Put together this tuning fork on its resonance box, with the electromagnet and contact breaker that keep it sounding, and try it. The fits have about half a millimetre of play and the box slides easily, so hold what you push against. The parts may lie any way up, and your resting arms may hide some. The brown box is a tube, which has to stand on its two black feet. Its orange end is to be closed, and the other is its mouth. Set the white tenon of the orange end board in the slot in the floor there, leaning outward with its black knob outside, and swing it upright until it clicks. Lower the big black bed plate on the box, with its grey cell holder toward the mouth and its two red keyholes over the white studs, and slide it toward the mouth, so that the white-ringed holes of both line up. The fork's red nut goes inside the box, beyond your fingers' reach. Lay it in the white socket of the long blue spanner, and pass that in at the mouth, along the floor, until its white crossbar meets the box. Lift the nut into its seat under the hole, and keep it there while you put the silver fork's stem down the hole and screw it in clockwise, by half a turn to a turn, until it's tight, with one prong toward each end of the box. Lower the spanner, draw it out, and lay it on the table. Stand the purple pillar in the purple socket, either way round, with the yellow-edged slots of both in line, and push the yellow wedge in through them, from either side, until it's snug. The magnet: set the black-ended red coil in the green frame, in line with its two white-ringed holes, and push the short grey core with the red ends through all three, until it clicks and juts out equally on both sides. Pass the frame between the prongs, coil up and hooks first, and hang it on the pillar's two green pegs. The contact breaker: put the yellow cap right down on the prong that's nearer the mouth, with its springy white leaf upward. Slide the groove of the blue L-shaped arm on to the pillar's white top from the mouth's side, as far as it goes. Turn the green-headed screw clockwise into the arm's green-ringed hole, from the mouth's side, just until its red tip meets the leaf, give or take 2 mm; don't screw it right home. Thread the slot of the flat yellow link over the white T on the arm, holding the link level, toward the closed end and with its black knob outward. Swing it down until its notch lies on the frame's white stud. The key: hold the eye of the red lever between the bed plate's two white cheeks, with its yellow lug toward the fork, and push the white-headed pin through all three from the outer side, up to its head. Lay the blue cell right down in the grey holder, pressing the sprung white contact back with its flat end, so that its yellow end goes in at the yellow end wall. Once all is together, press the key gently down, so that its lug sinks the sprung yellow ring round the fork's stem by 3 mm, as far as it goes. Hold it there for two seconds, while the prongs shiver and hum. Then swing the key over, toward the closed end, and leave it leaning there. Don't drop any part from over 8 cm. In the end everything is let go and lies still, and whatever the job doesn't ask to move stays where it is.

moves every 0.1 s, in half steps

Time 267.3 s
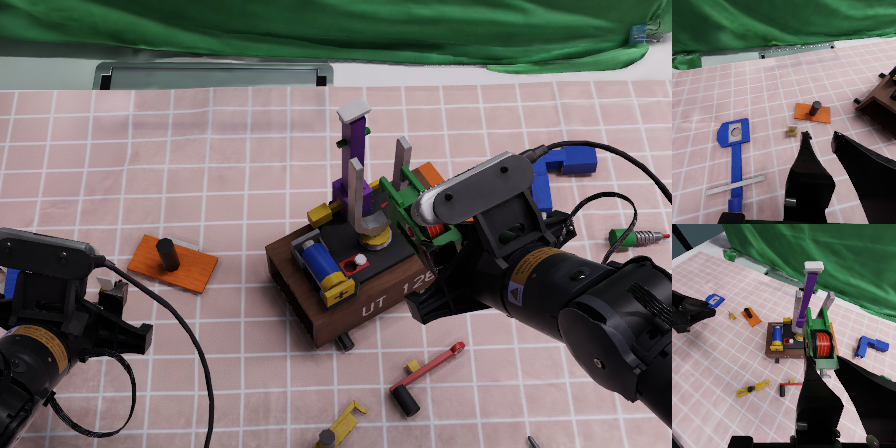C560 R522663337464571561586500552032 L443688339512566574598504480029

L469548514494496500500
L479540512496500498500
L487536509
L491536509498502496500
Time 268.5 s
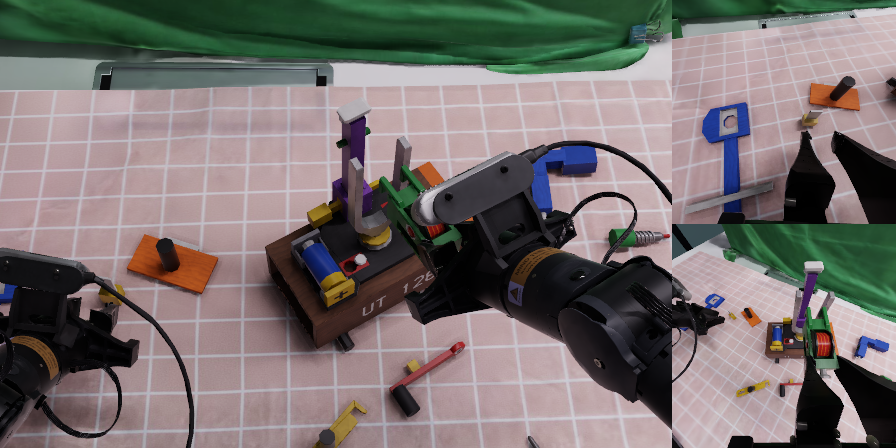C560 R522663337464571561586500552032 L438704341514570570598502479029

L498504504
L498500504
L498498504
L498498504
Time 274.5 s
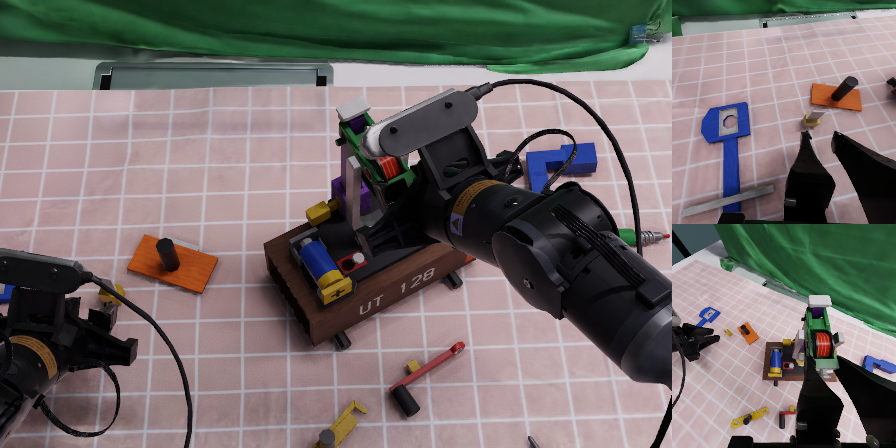C560 R513662352464569562586499551032 L437704341514570570598501479029

R497508508
R496508504
R498508504
R498508502
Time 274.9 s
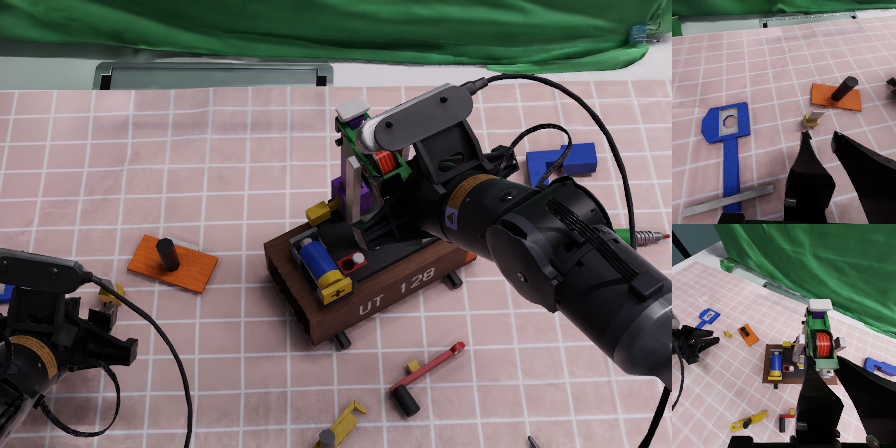C560 R512662353464569562586499551032 L437704341514570570598501479029

R500508500
R502508500
R502506500
R502506498
R502508498
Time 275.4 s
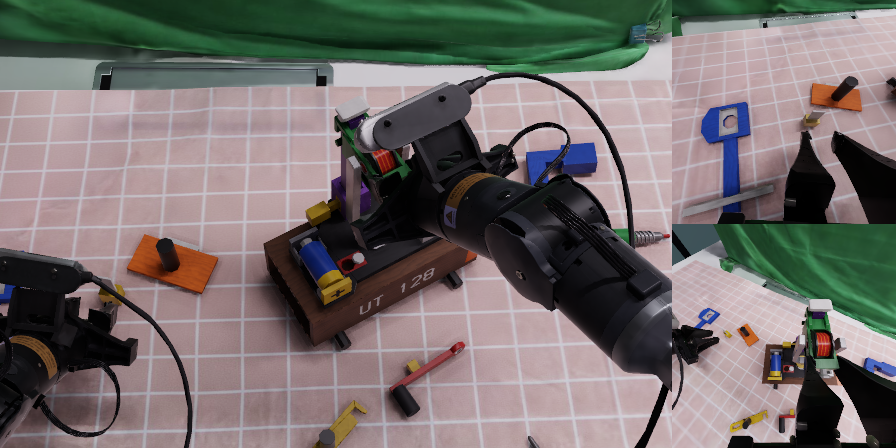C560 R512663353464570562586498551032 L437704341514570570598501479029

R502506500
R502504500
hold
hold
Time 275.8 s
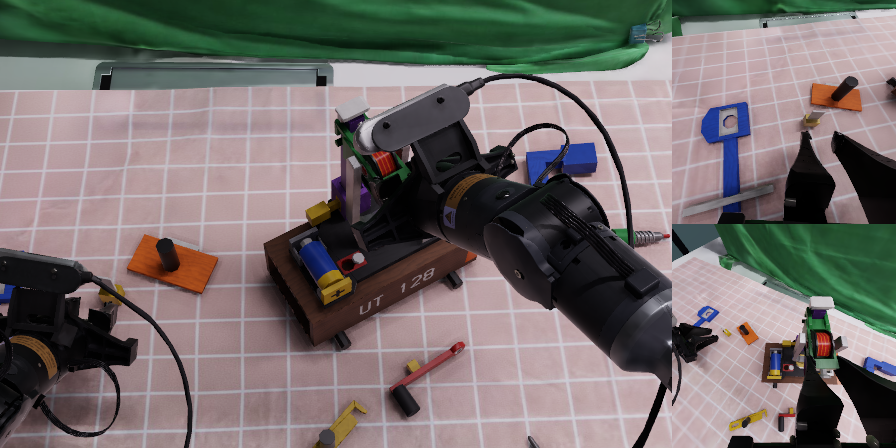C560 R512663353464570562586498552032 L437704341514570570598501479029

hold
R500506500500500502508
R502512500
R502512500
R502516498
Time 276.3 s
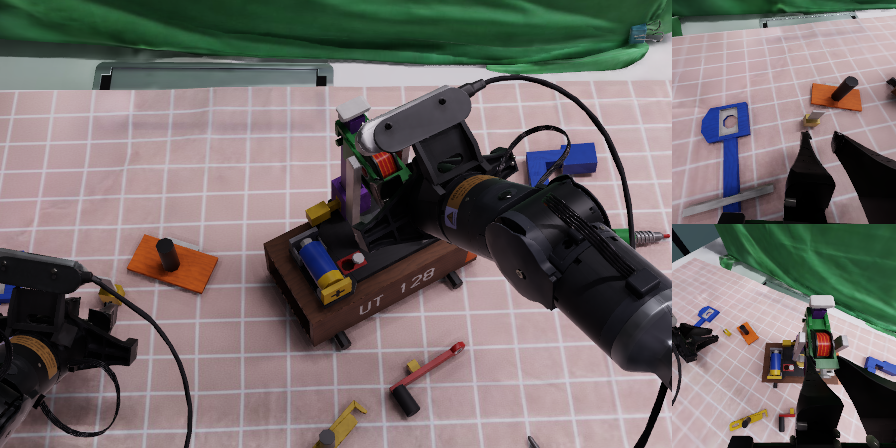C560 R512664353464570561586499552032 L437704341514570570598501479029

R502520498
R500518498
R500516498
R502516498
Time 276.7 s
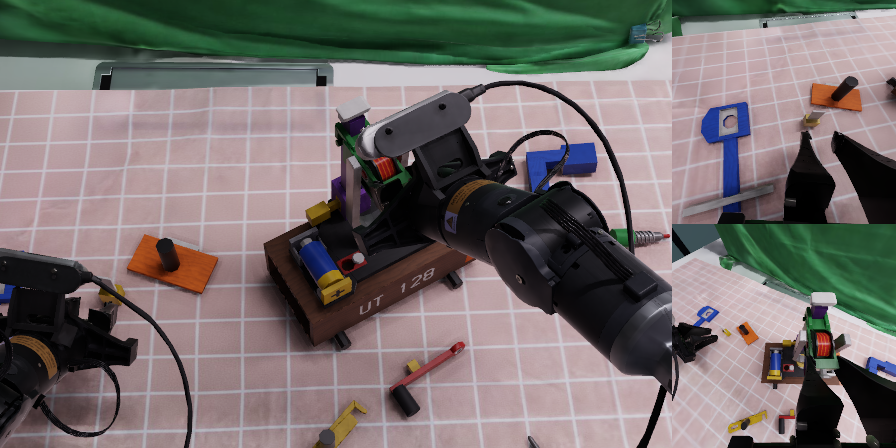C560 R512665353464570562586499552032 L437704341514570570598501479029

R502518498
R502520498
R502520498
R502518498
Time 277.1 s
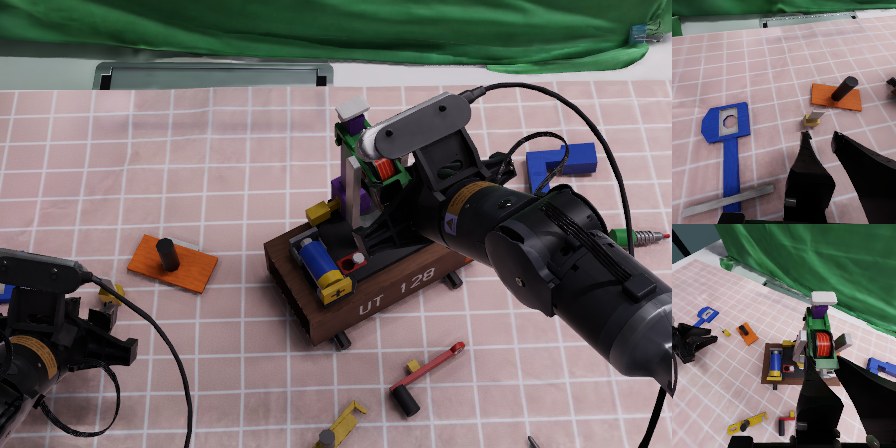C560 R512665353463569562586499552032 L437704341514570570598501479029

R502518496
R502518496
R502518496
R502518496
R502518496
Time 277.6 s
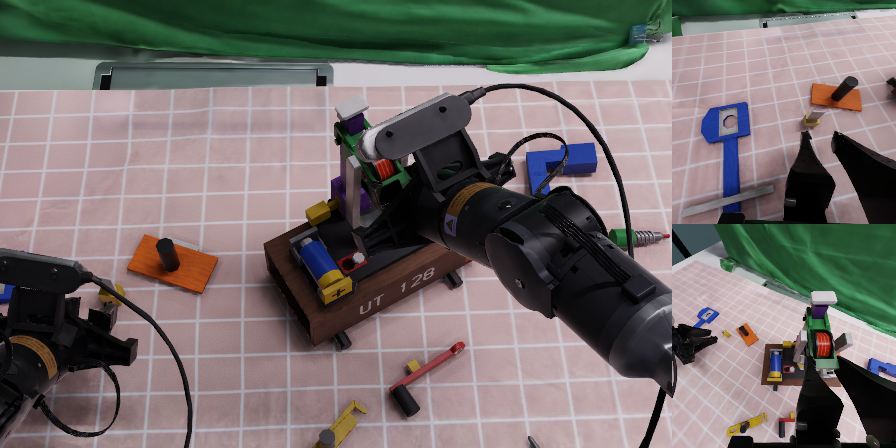C560 R512666353463568563586499552032 L437704341514570570598501479029

R502516496
R504514496
R500500500500500500500
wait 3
R500502498498500498500
R500502496496500496500
R500506496496500496500
R500508496
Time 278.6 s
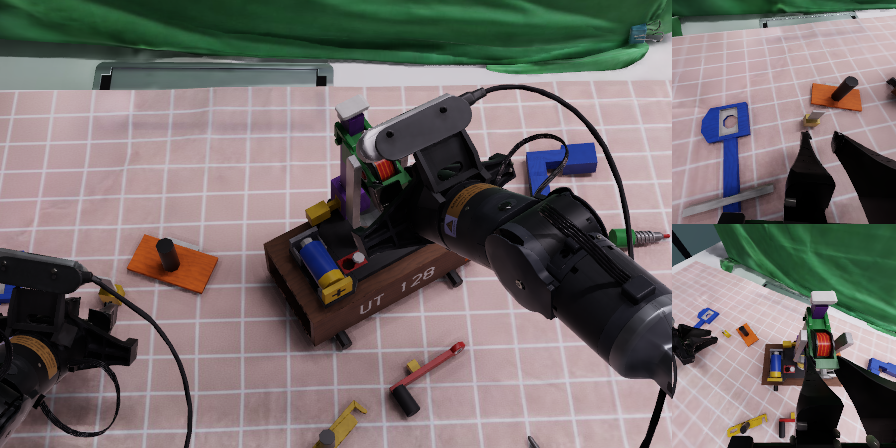C560 R512666353463568563586499551032 L437704341514570570598501479029

R500510496
R500514496
R500516498
R500518498
R500518498
R500518496
R498518496
R500518496
R500518498
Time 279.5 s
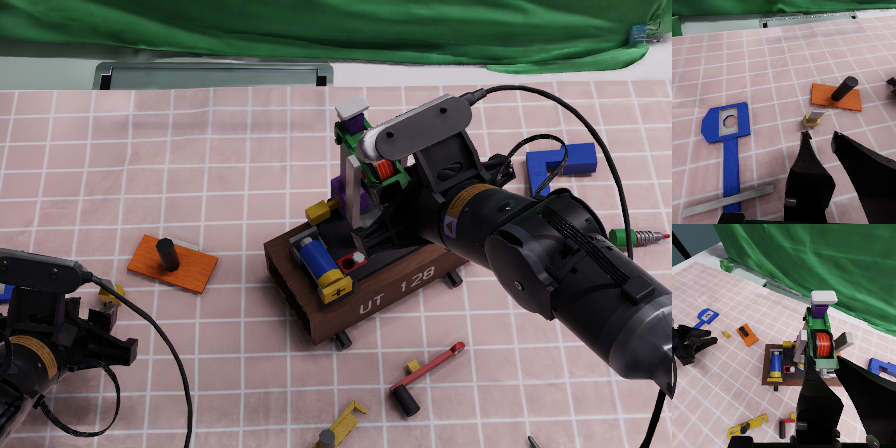C560 R512666353463568563586499551032 L437704341514570570598501479029

R500518498
R500518496
R500518496
R498514496
R498510496
R498506496
R498502496
R498498496
R498496496
R500496498
R502496502
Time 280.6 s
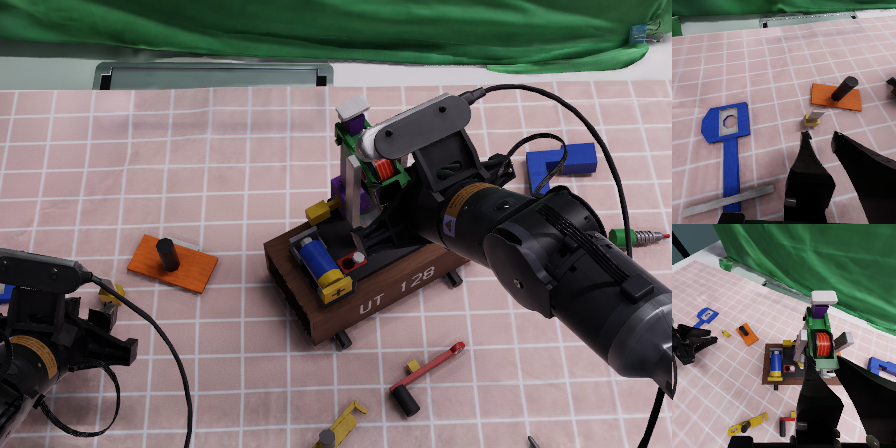C560 R512666353463569562586499551032 L437704341514570570598501479029

R504496500
R504494498
R500494494
R497496492
R498496494
R496496496
R498496496
R498496496
R498496496
R498496496
R498496496
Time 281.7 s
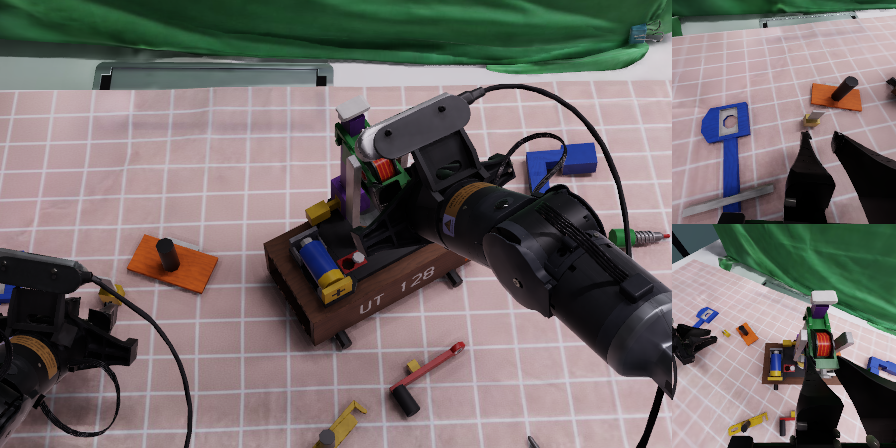C560 R512666353464570562586499551032 L437704341514570570598501479029

R498496496
R498496498
R498494500
R498494500
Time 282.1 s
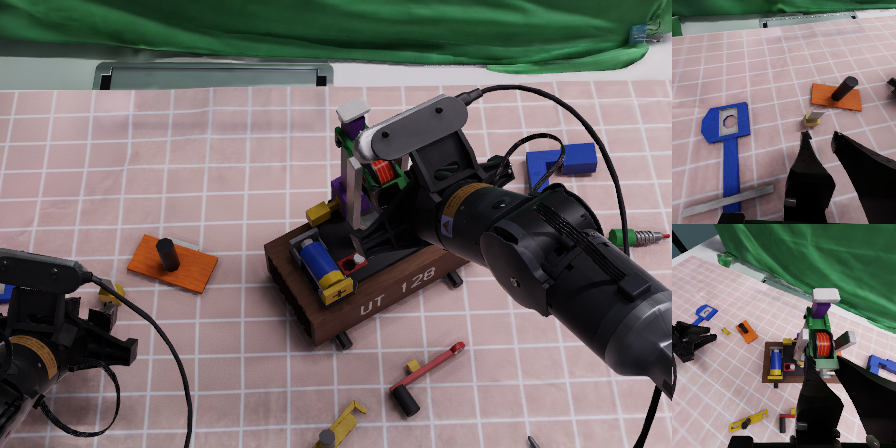C560 R512666353465571561586499551032 L437704341514570570598501479029

R498494500
R498494500
R498494500
R498494500
R498494500
R498494500
R498494500
R498496502
R498496502
R498496502
R498496502
R498496502
R500496502
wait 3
R500500502
R500504502
R502508502
R502510502
R502512502
R504516502
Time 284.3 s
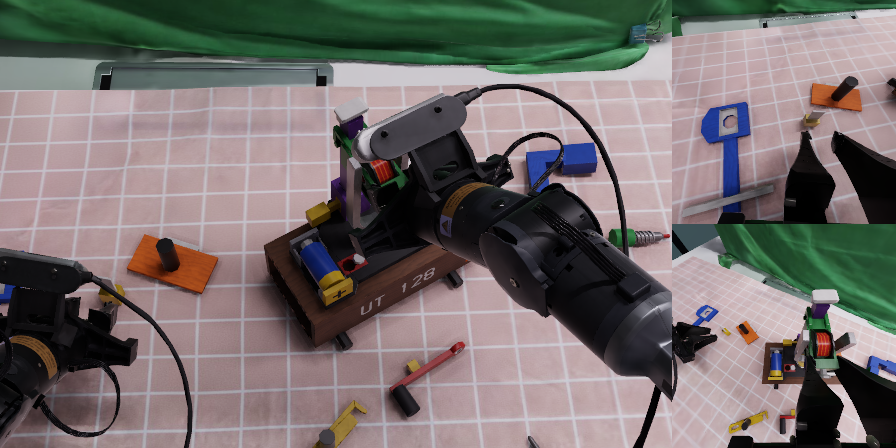C560 R511666353464570562586499551032 L437704341514570570598501479029

R504518502
R504520502
R506522502
R506526502
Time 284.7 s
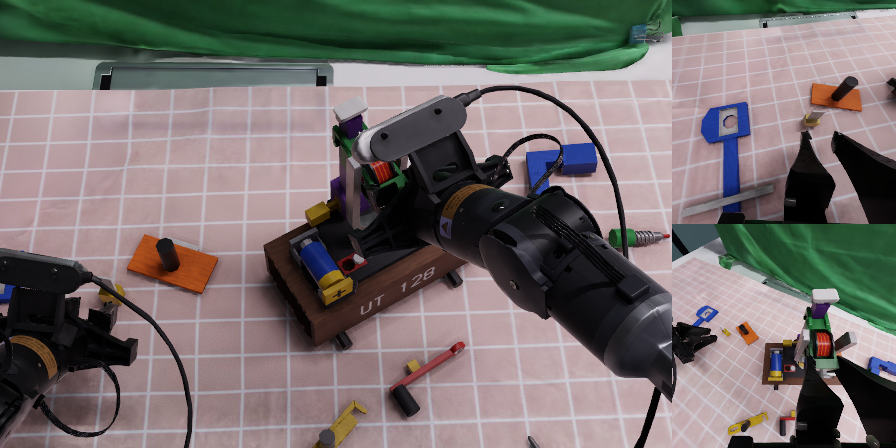C560 R511666353464569562586499551032 L437704341514570570598501479029

R506526500
R506524500
R506524498
R506524498
R506524498
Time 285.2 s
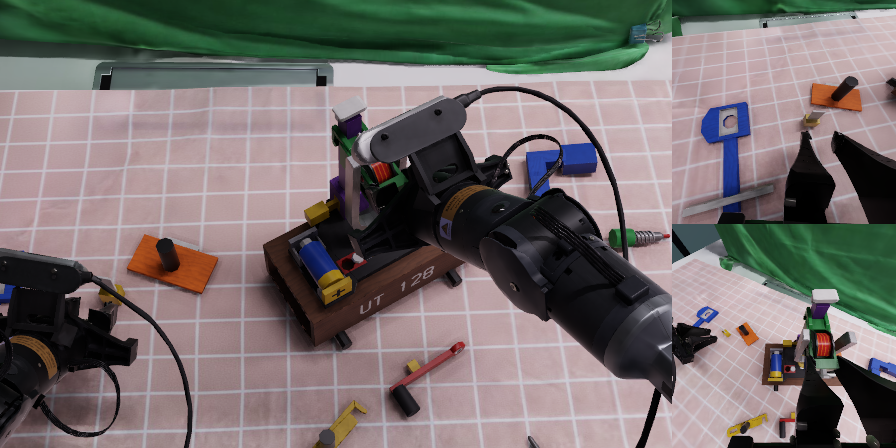C560 R511666353463569563586499552032 L437704341514570570598501479029

R506524498
R500500500500500500500
hold
hold
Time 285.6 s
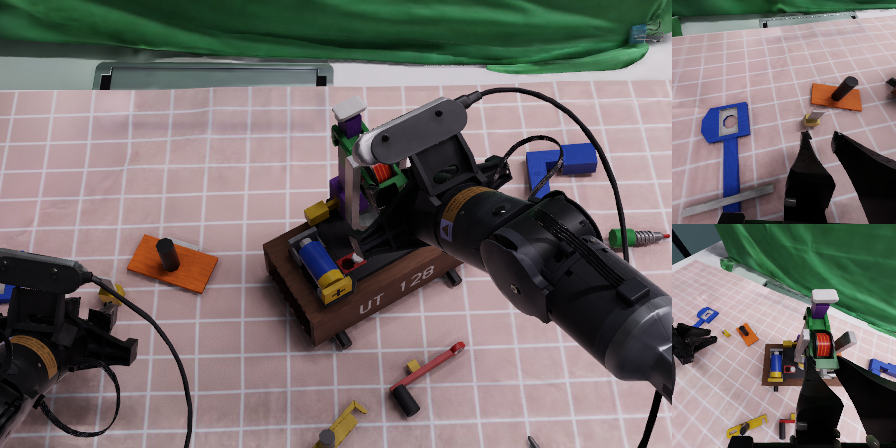C560 R511666353463568563586499552032 L437704341514570570598501479029

hold
R500500498496500498500
R498496496494500496500
R500496498494500496500
R502496502
R504492502
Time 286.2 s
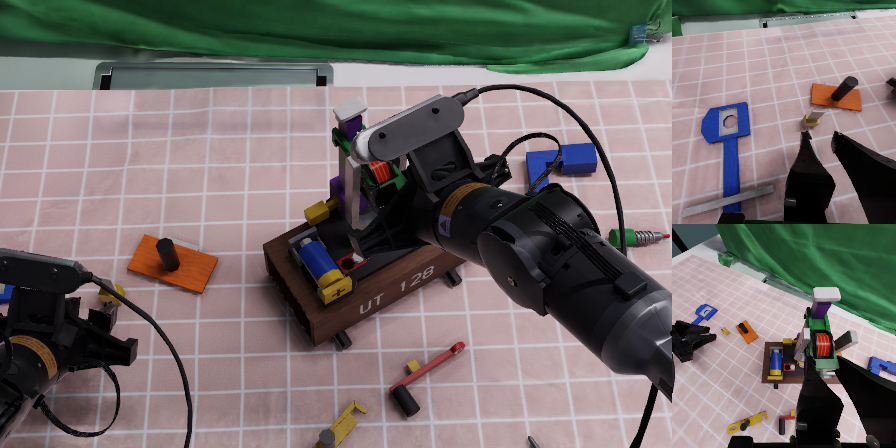C560 R511667353464570561585498552032 L437704341514570570598501479029

R504492500
R502492496
R500492494
R498494496
R498494498
R498494498
R498494498
R498494498
R498494498
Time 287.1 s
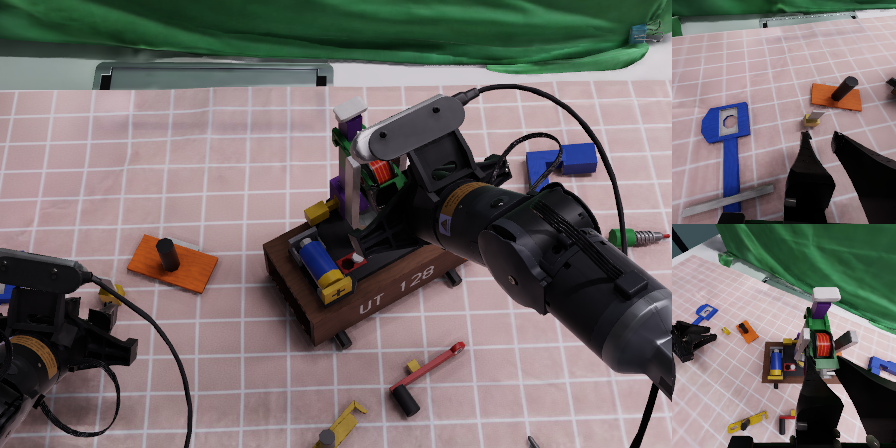C560 R511667353464571561586499552032 L437704341514570570598501479029

R498494498
R498494498
R498496498
R498496500
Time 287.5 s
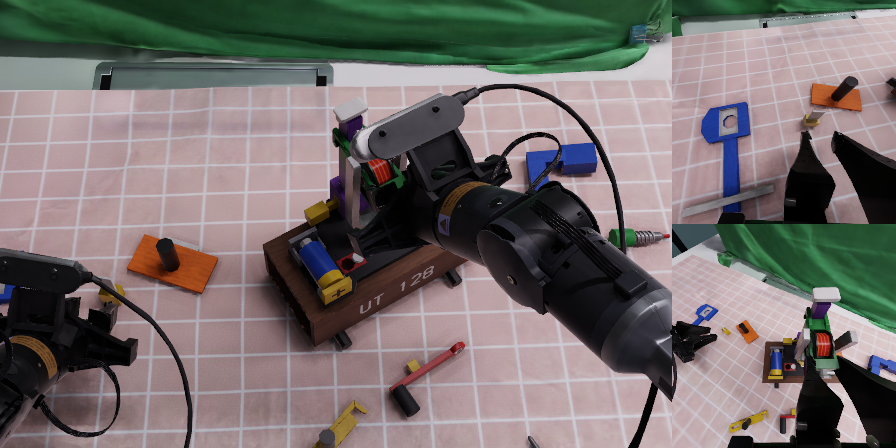C560 R511667353464571561586499551032 L437704341514570570598501479029

R498496500
R500496500
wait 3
R500500500
R500504500
R500508500
R500510500
R502514502
R502516502
R502518500
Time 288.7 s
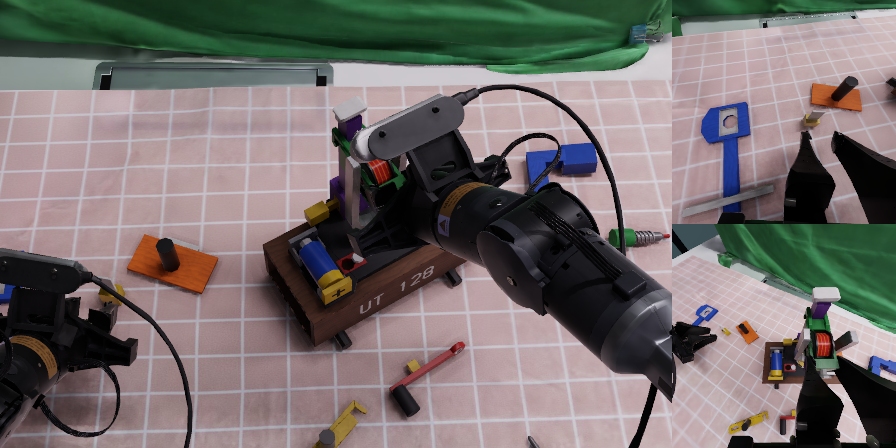C560 R511667353464570561586499551032 L437704341514570570598501479029

R504522500
R504524500
R506528500
R506526500
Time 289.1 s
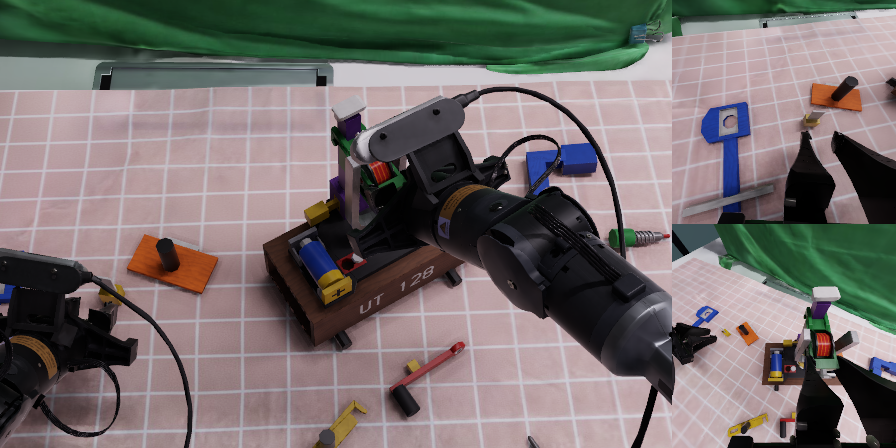C560 R511667353464569562586499551032 L437704341514570570598501479029

R500500500500500500500
hold
hold
hold
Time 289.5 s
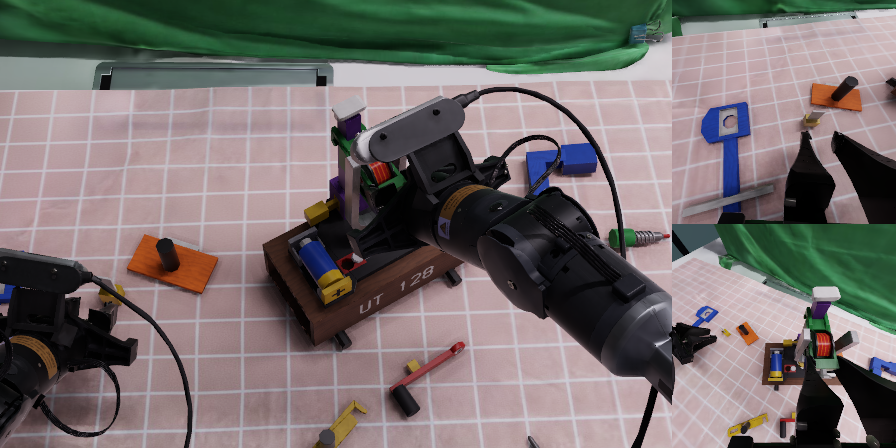C560 R511667353464569562586499551032 L437704341514570570598501479029

hold
L500498500500500500518
L500498500500500500518
L500498500500500498509
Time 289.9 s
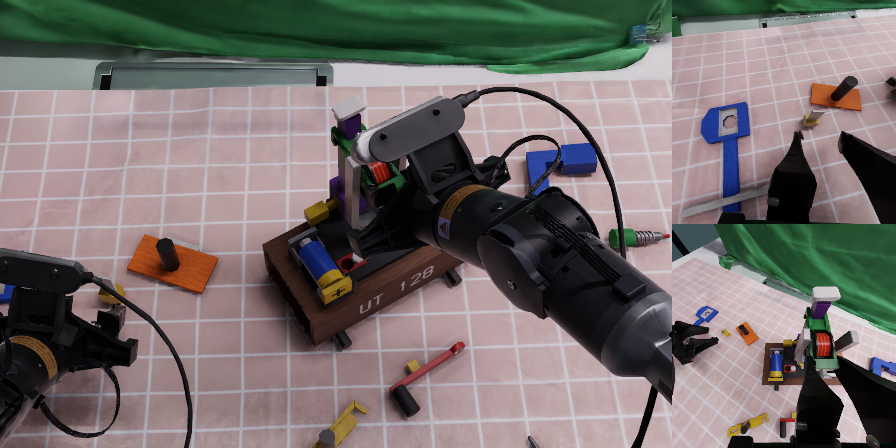C560 R511667353464569562586499551032 L437704341514570570598501479046

hold
hold
hold
hold
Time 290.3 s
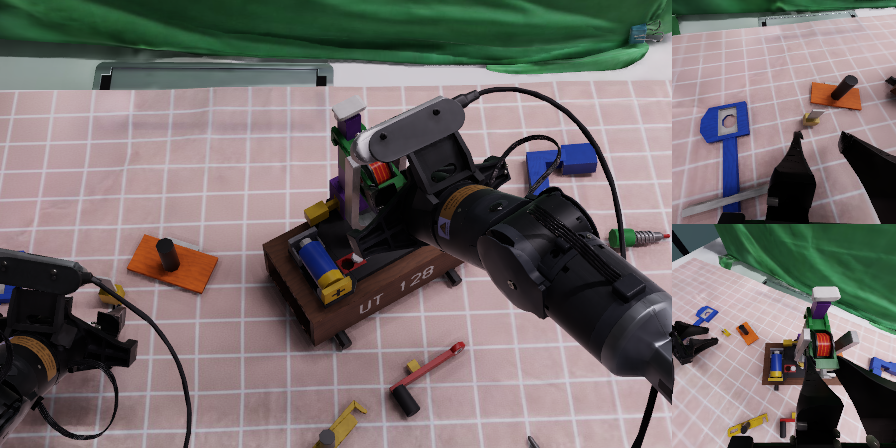C560 R511667353464569562586499551032 L437704341515570570598501479047

hold
L503506510
L505514520
L508520527
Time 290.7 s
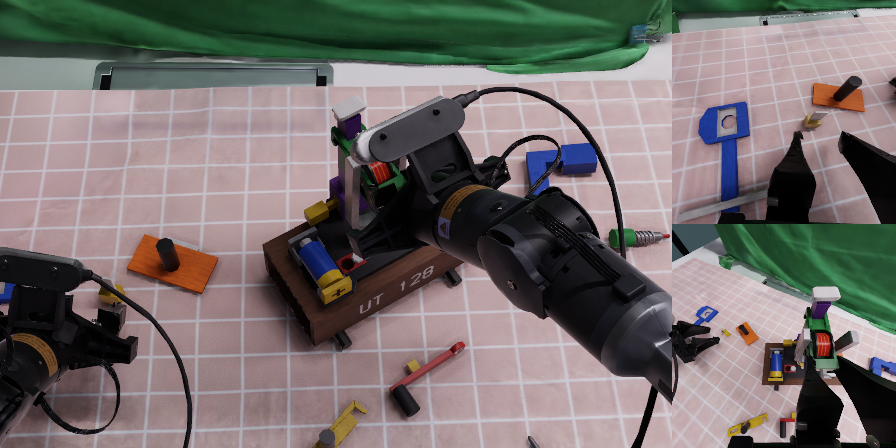C560 R511667353464569562586499551032 L437706342514570570598500480047

L510522529
L509514519
L509512517
L509514517
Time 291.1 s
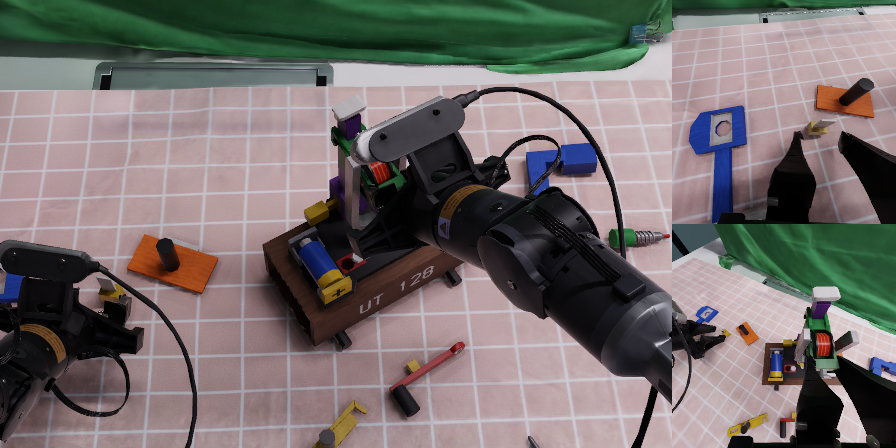C560 R511667353464569562586499551032 L437708346514570570598500480047

L509514517
L507514516502502502500
L507512514
L507512514
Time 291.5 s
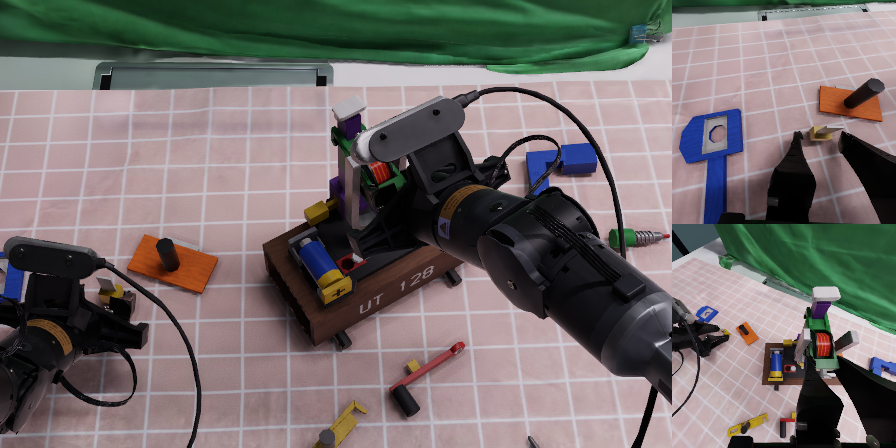C560 R511667353464569562586499551032 L438711348514570570598501480047

L507512516
L507510514
L509506509
L508504505
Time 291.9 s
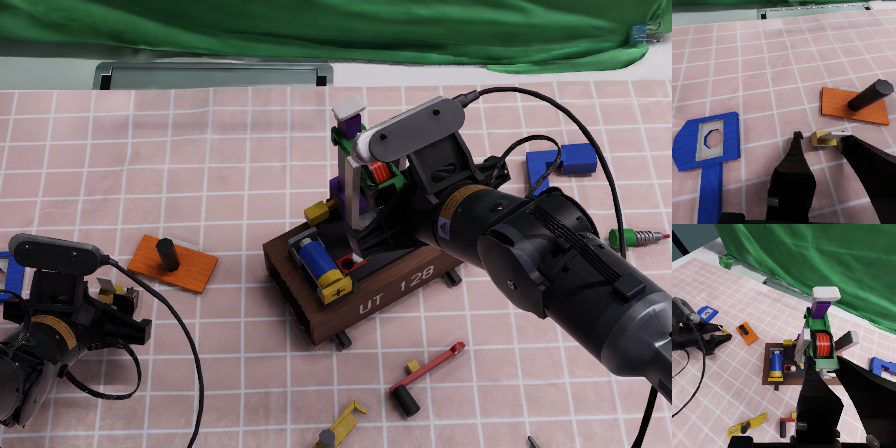C560 R511667353464569562586499551032 L438712349514570570598501480047

L506502504
L506502504
L504500504
L504500502
L504500502
hold
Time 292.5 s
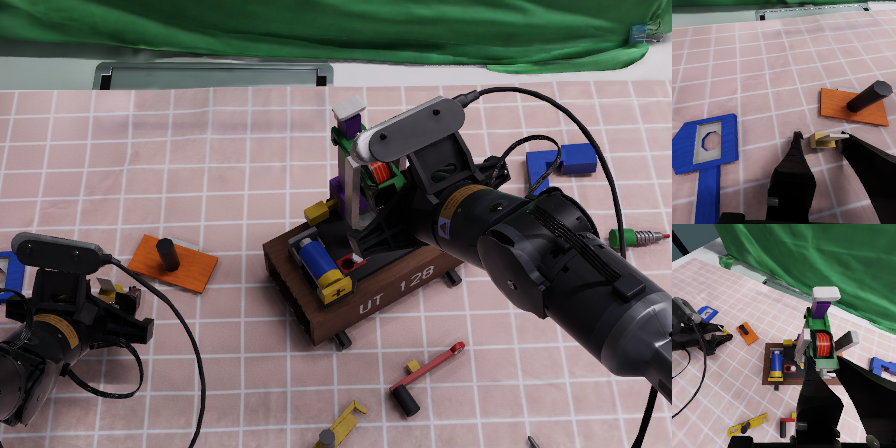C560 R511667353464569562586499551032 L439712350514570570598501479047

hold
hold
hold
L500500500500500500460
L500500500500500500460
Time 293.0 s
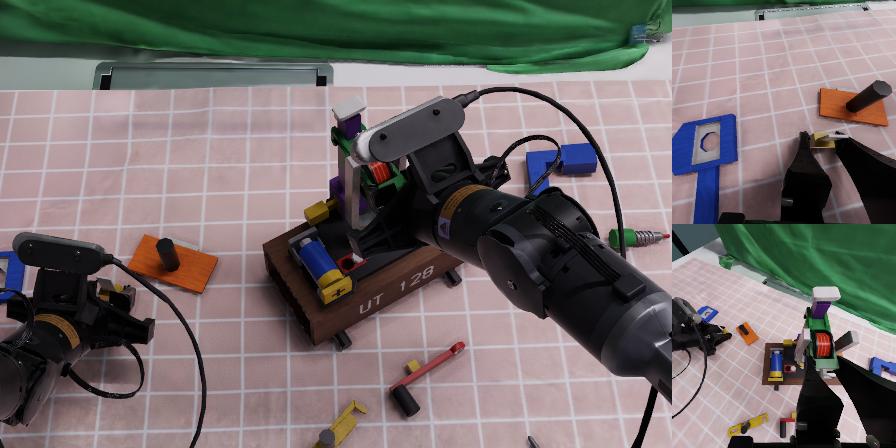C560 R511667353464569562586499551032 L439712350514570570598501479027

L500500500500500500468
L500500500500498500481
L500500500500500500481
L500500500500500500481
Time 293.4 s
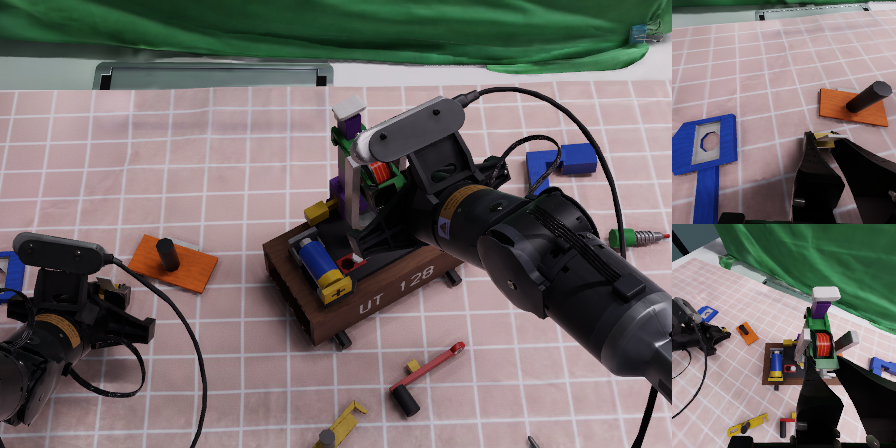C560 R511667353464569562586499551032 L439712350514570570598501480021

hold
hold
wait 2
R500500500500500500515
R500500500500500500515
